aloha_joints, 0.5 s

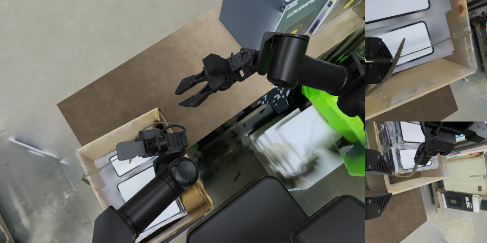R joints -62 -37 47 -102 -43 60 40, 548 6 381, 22 72 -66, 96 -29 0, 32. L joints 79 144 63 -116 166 -62 76, 517 205 271, 28 28 -92, 90 -41 15, 5. Camera 287 183 1262, 21 -15 -97, -57 -82 0
[1.375, 2.508, 1.093, -2.018, 2.895, -1.080, 1.326, 0.04, -1.088, -0.644, 0.827, -1.778, -0.758, 1.048, 0.700, 0.30]

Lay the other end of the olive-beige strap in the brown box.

[1.375, 2.508, 1.093, -2.018, 2.895, -1.080, 1.326, 0.00, -1.041, -0.699, 0.742, -1.853, -0.815, 1.101, 0.642, 0.32]
